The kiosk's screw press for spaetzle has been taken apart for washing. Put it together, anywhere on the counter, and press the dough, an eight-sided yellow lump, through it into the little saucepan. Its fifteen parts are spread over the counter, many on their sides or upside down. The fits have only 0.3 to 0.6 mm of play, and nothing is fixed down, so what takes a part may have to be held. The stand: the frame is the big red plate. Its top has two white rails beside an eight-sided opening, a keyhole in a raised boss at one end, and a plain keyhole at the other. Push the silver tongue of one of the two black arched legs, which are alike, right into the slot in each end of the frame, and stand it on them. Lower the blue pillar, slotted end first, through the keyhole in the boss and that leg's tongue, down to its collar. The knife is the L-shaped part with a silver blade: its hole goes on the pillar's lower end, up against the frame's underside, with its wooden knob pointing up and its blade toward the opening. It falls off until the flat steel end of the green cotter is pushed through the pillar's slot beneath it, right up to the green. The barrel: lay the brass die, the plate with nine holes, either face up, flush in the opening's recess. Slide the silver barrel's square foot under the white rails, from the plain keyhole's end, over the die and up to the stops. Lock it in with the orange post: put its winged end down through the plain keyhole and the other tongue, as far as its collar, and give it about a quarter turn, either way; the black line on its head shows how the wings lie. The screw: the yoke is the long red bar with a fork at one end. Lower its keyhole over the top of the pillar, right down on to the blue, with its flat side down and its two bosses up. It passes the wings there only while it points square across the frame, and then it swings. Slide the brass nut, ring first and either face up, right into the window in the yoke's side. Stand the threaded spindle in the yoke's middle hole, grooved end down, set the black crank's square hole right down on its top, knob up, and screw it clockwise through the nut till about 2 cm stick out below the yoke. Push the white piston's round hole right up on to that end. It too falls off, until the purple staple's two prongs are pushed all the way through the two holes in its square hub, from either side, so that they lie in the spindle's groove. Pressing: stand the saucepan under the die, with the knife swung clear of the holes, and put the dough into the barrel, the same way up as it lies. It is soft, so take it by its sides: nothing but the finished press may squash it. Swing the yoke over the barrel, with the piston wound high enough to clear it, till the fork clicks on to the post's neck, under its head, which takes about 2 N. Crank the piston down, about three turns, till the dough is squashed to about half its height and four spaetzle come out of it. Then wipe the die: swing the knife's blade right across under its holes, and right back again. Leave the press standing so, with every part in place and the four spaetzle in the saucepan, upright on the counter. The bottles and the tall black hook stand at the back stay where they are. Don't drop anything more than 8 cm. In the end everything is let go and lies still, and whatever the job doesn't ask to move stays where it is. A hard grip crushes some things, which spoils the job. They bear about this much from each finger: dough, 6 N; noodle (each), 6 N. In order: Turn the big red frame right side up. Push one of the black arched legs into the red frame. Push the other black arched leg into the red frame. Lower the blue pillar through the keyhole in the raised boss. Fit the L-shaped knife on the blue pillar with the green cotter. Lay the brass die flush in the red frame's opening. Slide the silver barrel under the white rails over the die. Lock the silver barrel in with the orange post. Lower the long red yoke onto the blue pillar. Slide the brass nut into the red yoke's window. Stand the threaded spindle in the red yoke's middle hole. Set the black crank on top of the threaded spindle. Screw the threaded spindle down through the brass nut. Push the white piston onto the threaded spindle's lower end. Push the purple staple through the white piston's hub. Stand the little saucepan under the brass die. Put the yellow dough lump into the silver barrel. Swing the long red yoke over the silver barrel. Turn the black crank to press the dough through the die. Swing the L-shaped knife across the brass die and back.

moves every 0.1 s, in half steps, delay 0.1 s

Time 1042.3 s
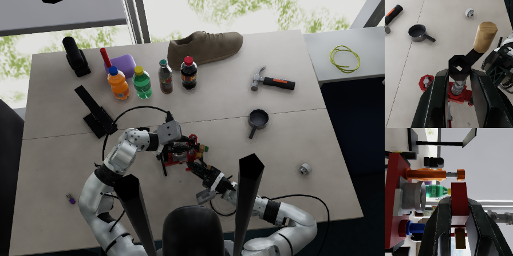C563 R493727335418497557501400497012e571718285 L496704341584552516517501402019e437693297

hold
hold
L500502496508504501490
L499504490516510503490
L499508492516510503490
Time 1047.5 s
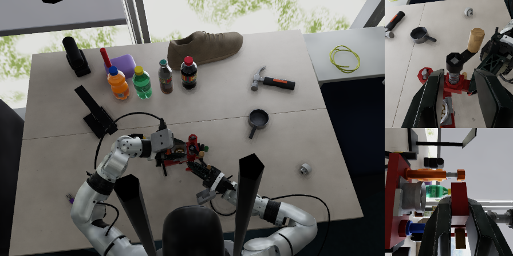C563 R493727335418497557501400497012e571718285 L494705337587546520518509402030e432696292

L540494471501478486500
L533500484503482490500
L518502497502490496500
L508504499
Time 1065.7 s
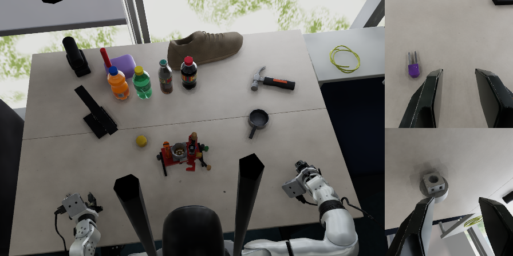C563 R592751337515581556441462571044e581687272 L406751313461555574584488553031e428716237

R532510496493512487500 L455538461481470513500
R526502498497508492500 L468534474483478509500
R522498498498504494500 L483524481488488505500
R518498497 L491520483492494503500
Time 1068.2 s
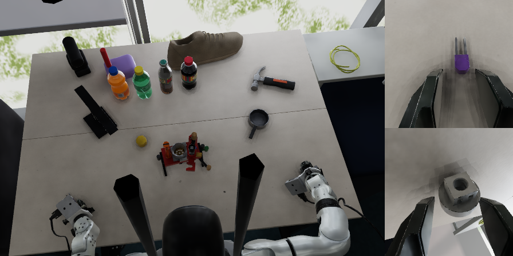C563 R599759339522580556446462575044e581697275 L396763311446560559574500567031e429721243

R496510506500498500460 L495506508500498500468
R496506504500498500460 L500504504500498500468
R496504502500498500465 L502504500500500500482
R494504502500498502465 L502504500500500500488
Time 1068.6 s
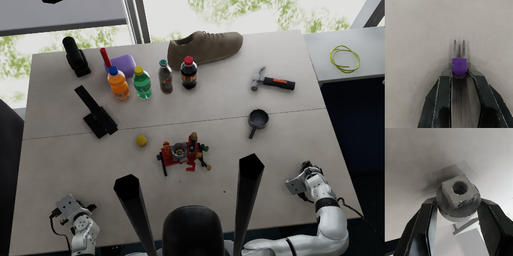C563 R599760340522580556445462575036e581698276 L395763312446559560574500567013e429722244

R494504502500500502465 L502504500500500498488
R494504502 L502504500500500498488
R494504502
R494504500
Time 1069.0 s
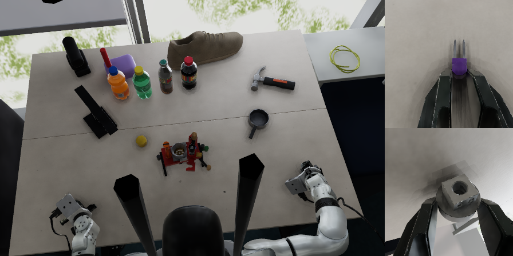C563 R599760340522580556445462575036e581698276 L395763313446559560574500567013e429722244

R496502500
R496502500
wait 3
R498490500 L502486500498502500490
R498480500 L502472500498504500490
R484472501499502508490 L516452505500520500490
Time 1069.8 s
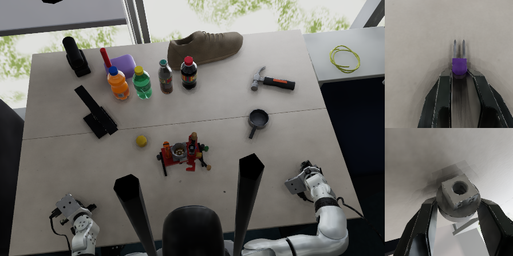C563 R597760340520581555445463575036e581697276 L396763312447561559575500567013e428720243

R473466506503504512490 L523434514506530502490
R445458508505506520490 L552426526510550501490
R421452506504506526490 L576424536512562501490
R392446500497504538490 L603426542512576501490
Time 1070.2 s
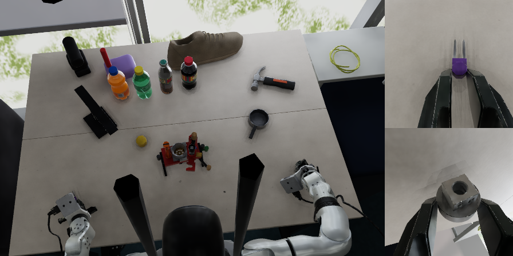C563 R589755340512583554451458576036e581694275 L403755313464561570589500546013e426713240

R370446496490502547490 L621428547514584501490
R354446493477498561490 L633434548514588503490
R346446493469496568490 L637440546512588503490
R344456492460502575490 L641446545512590503490
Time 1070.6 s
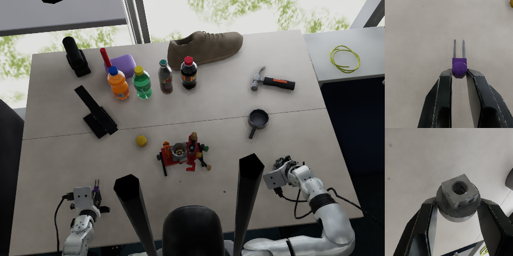C563 R565748338484589543465455582036e581692276 L425745320505558581600496497013e423706242

R344464494454510579490 L643450541510590503490
R350472501456524579490 L646460537510590503490
R353478505458534575490 L646464533508588503490
R365484508467534566490 L634478526504580500490
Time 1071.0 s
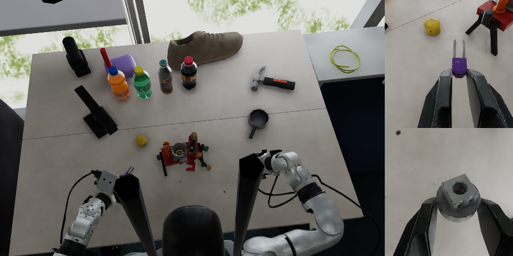C563 R536744337447581523493469595036e578699283 L451736330548552571583499444013e420703254

R369484512474530558490 L625492519498574502490
R387486516482522549490 L605508512494564504490
R394486518485516543490 L591508513495556508490
R408488519489510535490 L567512511495542508490
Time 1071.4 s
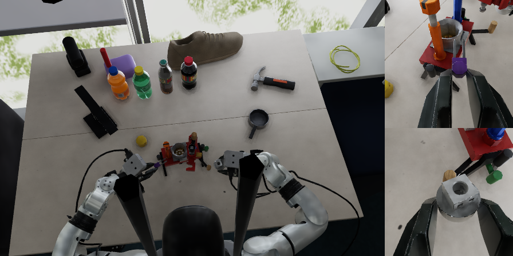C563 R514744338426564520513485598036e573708290 L473732334574550545552499415013e422707271

R418490522490508531490 L555504514500532506490
R427492517490504527490 L537502513502522504490
R435494513490502523490 L529496512504516504490
R453494511493500518490 L513492511506508502490
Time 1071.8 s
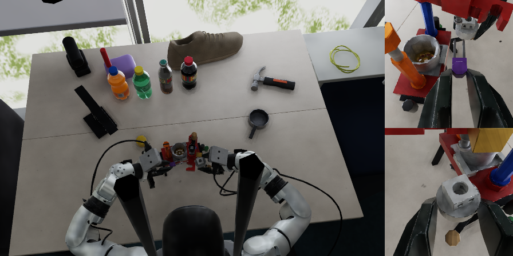C563 R500744340416552517517496598036e566714294 L481734336579552531538498407013e426710280

R463494507495498516490 L505488508506504500490
R480492505499498510490 L499486508506500500490
R488488503502498506490 L501484508506500498490
R494488504 L501484508508500499490
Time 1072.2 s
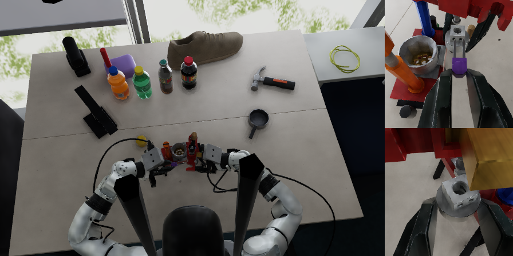C563 R496745341414548516518500598036e563717296 L482735336579553530536498407013e427710281

R494488502 L501482508508502499490
R494488502 L502484506506502498490
R494488502 L500488506
R496488502 L500494502
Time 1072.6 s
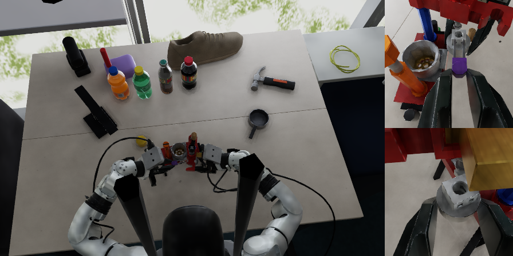C563 R496745341413548515517499599036e563717296 L482733336580552530536500407013e427710281

R496492502
R498494502
R500496502
hold
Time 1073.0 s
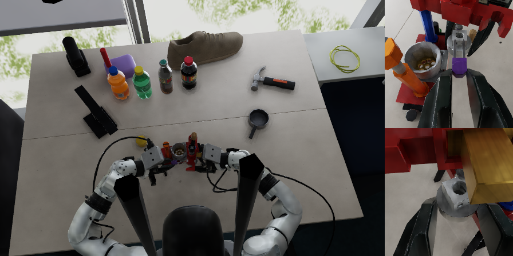C563 R495744341413547515517499599036e563717296 L482733337580552531536500407013e427710281

hold
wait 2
R500494502502500498490
R498490504504500496490
R500484502
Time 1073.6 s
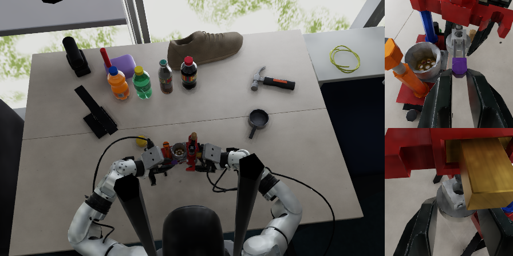C563 R494742341413547515516498599036e563716297 L482733337580552531536500407013e427710281

R504484502
R504484500
R502482500
R502484500
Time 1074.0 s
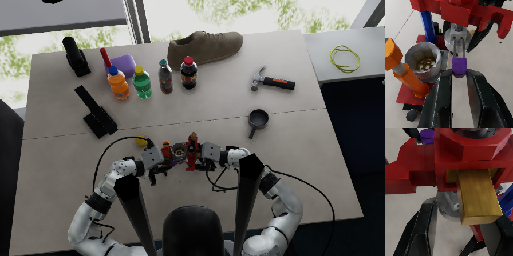C563 R495739341414548516516497599036e563715297 L482733337580552531536500407013e427710281

R504484500
R504492500
R504496500
hold
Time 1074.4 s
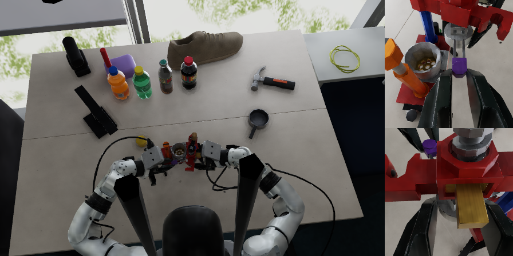C563 R495738341414548516516497599036e563714297 L482733337580552531536500407013e427710281

hold
L506500502504500498490
L510500505508502497490
L514500505506502496490
L512504505
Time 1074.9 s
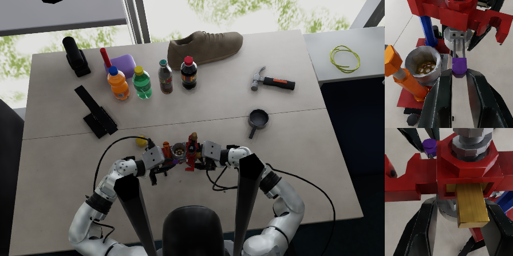C563 R495738341414548516517497599036e563714297 L484732337581549531534503406013e427710282

L506506502
L502506502
L500506500
L500506500
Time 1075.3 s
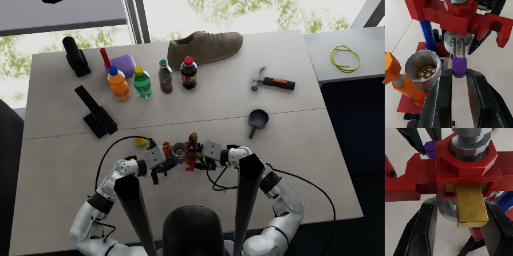C563 R495738341414548516517497599036e563714297 L484732337581549531534503406013e428711282

L502506500
L500506500
hold
hold
hold
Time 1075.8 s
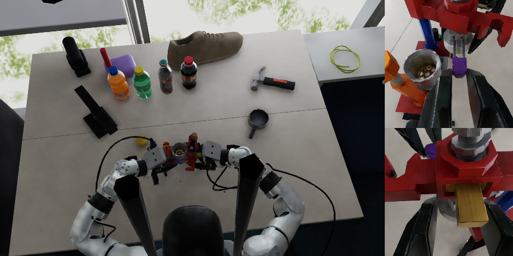C563 R495738341414548516517497599036e563714297 L484733337581549531535503406013e428711282

L504500502
L506498502
L510500503
L510500503502498498490
L512500503502500498490
L512498503502504498490
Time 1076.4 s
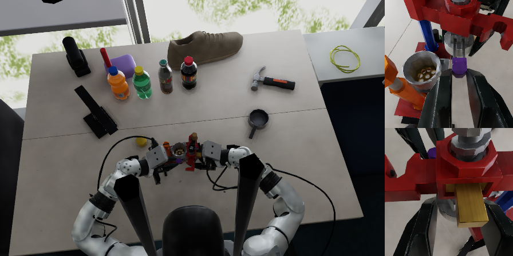C563 R495738341414548516517497599036e563714297 L486733338581549532536503407013e429711283

L508500503500504500490
hold
L500498500500500502490
L500498500500498502490
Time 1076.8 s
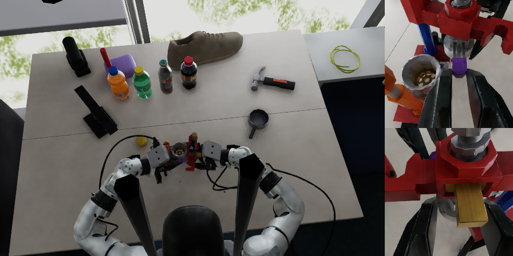C563 R495738341414548516517497599036e564714297 L487733338582549531534503406013e429712284

hold
L500498500500498500490
hold
L500498500500500496490
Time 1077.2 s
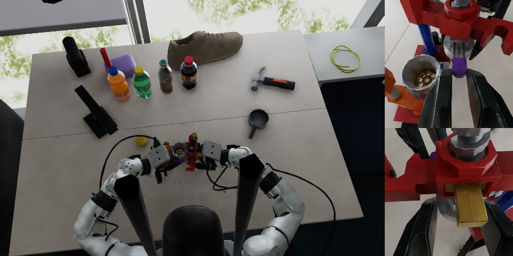C563 R495738341414548516517497599036e564714297 L487733338581549532535503406013e429712284

L500498500500502498490
hold
L500500498500502502490
hold
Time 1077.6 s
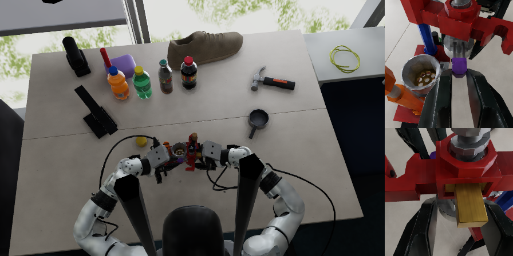C563 R495738341414548516517497599036e564714297 L487733338581549531534503406013e429712284

hold
L500500500500500500490
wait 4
L508498503502500498490
L514498505504502496490
L520498505
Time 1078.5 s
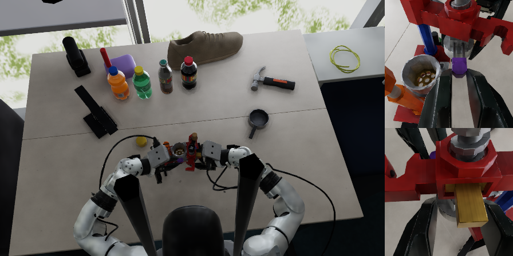C563 R495738341414548516517497599036e564714297 L487733339582549531534503406013e430712284

L520498507
L516498505
L516498505
L518498505
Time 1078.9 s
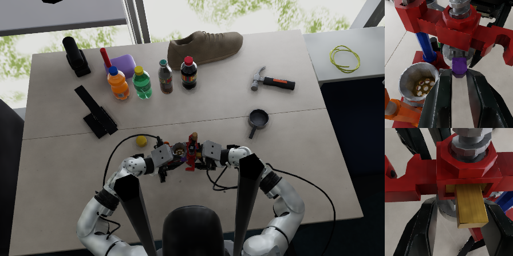C563 R495737341414548516517497599036e564714297 L490733339582548531534504406013e431713286

L516498505
L510498503
L508498501
L506498500
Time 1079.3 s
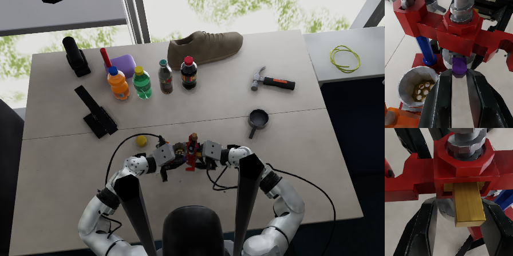C563 R495738341414548517517496598036e564714297 L491733340582548531534504406013e432713286

L506498500
L506498500
L504498500
L504498500
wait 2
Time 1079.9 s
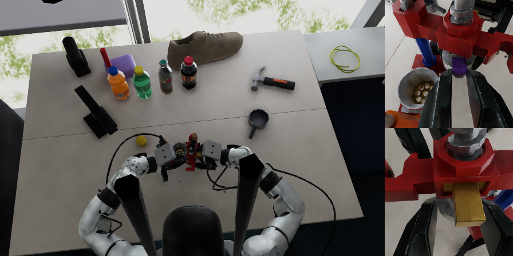C563 R495738341414548517517496598036e564714297 L491733340582548531534504406013e432713287

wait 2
L500498500500500500514
L500498500500500500506
hold
R504500502 L496504500
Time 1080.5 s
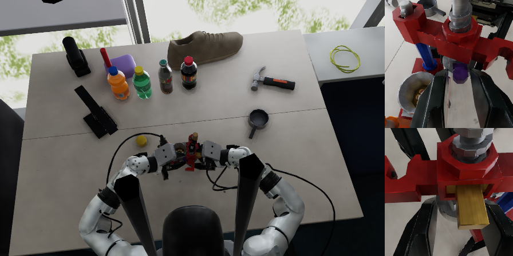C563 R495737341414548516516497599036e563714297 L492732340583547531533504406019e432713287

R504500502 L496504500
R502500502 L496504500
R502500502
hold
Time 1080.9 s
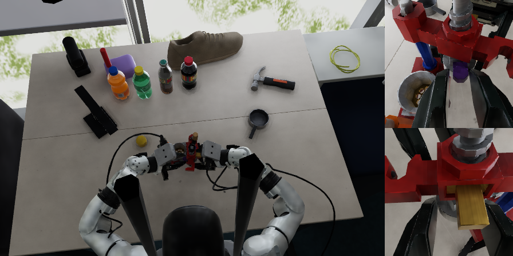C563 R495737341414548516517497599036e563714297 L492732340582547531534504406019e431713286

hold
R502500502500500500514 L488492495
R502500502500500500510 L477484490
R512492499500502500508 L467474488
R524486498 L463468485500496498500
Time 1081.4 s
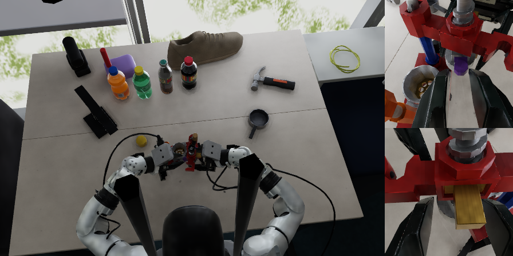C563 R495737341414548517517496598045e564713297 L488730339581548532534505406019e429711284

R533478494 L451474490500486494500
R533478492 L440478494503476492500
R543474493500510502500 L427498511507460488512
R551474494502520504500 L420510524511450487512
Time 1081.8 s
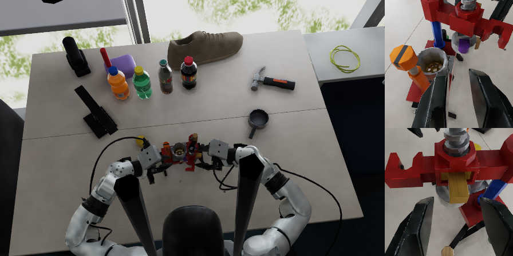C563 R503733340414548520521496598045e570711292 L476730338576546546550503414026e425711275

R564482505506546506500 L411530542515438483520
R571490517507564509500 L402542553517430483514
R574504530511580511500 L405550559517430483518
R573510540513586511500 L409554561517434487512
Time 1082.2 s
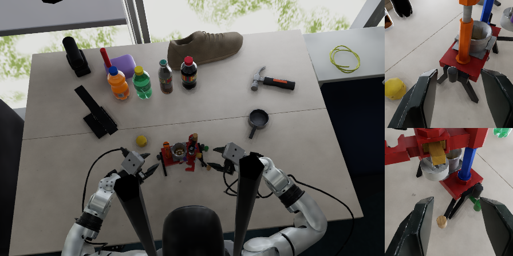C563 R515733343425545548552495586045e575712284 L462738344559537572577501436047e425716268

R573520545515590511494 L419560562513438491508
R575524548515592511494 L425568561511442493500
R575534548513592509494 L446568554506452496500
R579540546514592507500 L464560551504464498500
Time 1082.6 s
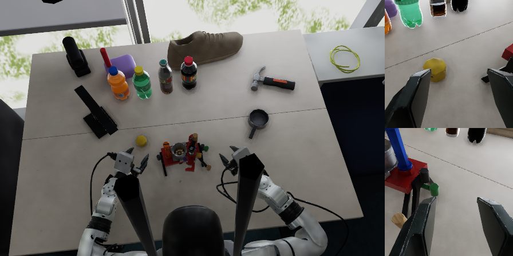C563 R527738351459536584589496545039e573720277 L451749355533528590594498466054e431725269

R581550546512592505500 L481544539502478500500
R583560544510592505500 L492534527500486502500
R577562546508586503500 L497520512500494502500
R573558545508580501500 L504510504
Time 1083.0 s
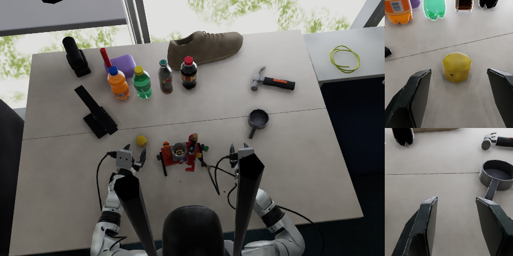C563 R540746360508529595600501491038e562732278 L448755360522527594597497478054e436729273

R557552540506564498500 L504504500
R548548536504550496500 L508502501
R534534527502532494500 L508502501
R521526520502520494500 L508500501
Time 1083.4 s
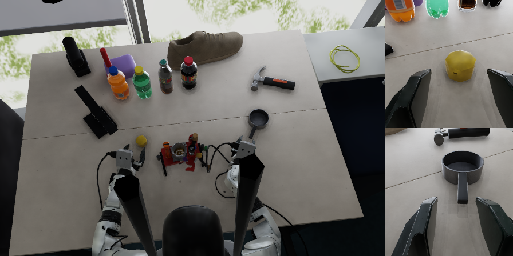C563 R549754368539527588591503459038e551735284 L448755361522527594598498478054e437729274

R507514509500508494500 L506500500
R496506504
R490498501
R488496501502496496500
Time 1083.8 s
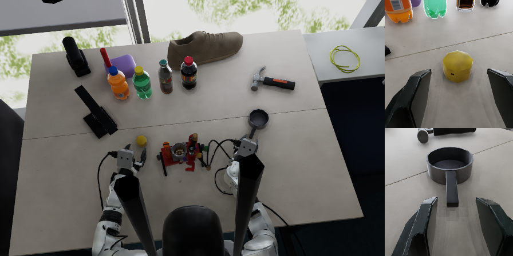C563 R552756369544527586588502453038e548735286 L448755361522527594597498477054e437729274

R486496501502496496500
R486496501502494496500
R488498501500494496500
R490500499
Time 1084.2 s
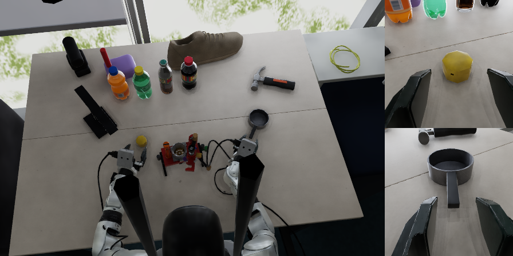C563 R551755369544526586589502454038e547735286 L449755361522527594597498477054e437729274

R496500500
hold
hold
hold
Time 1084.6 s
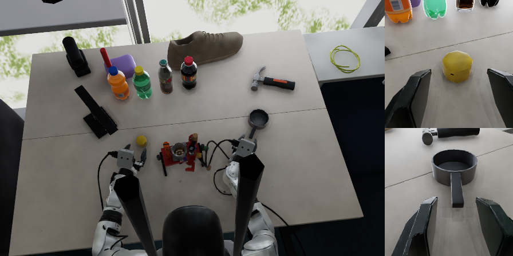C563 R550755369543525587590501455038e547735287 L449755361522527594597498477054e437729274

hold
R507510509
R511518515
R513516515
R509510515500502500500
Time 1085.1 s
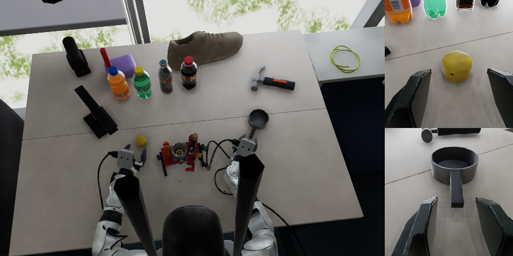C563 R552758371543526587590500456038e547734288 L449755361522527594597498477054e437729274

R509506517
R509508517
R509508515
R505504510
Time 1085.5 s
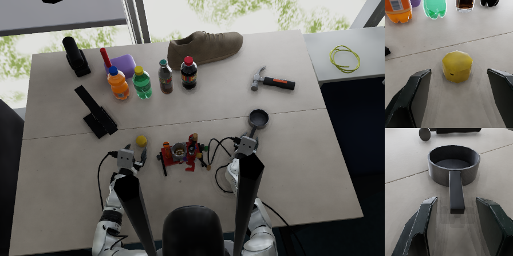C563 R553759373543526586590499456038e545733290 L449755361522527594597498477054e437729274

R505502510
R505500514
R503500512
R501500508500502502463
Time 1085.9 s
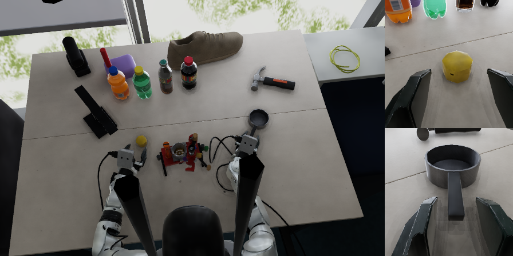C563 R554760375543526586590499455038e544732292 L449755361522527594597498477054e437729274

R500498504500500502463
R496496504500500502477
R498498502500500502488
R500498502500502502488
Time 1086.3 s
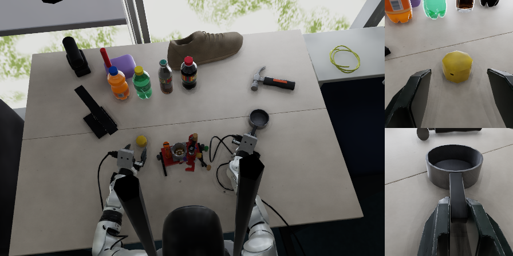C563 R554760375543526586590499456013e544732292 L449755361522527594597498477054e437729274

R498498502500500502488
hold
hold
hold
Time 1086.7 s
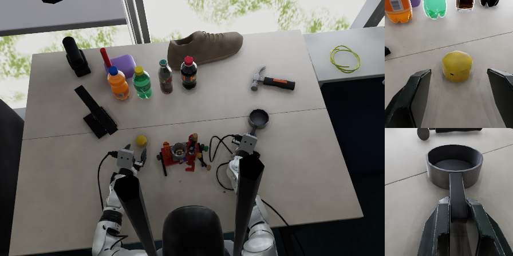C563 R554760375543527586590500456013e544732292 L449755361522527594597498477054e437729274

hold
R500486500
R500472498502498500490
R501464486502488498490
R502466474502480498490
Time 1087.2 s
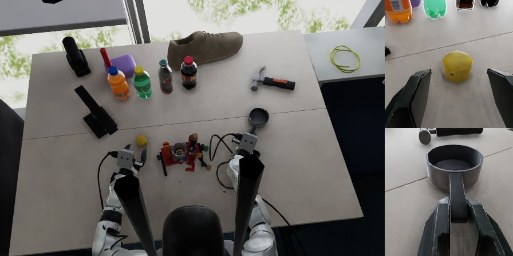C563 R555756375541526587590500457013e548733289 L449755361522527594597498477054e437729274

R496472448504472498490
R487476429508470503490
R479480400512466503490
R474480386516466501490
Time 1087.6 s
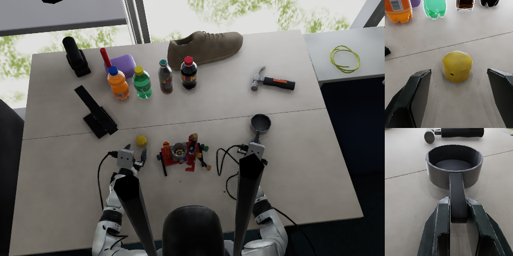C563 R555755362527525593596500472013e559734275 L449755361522527594597498477054e437729274

R467482377516460501490
R459480379516454499490
R453480382512446497490
R446484384506440496490
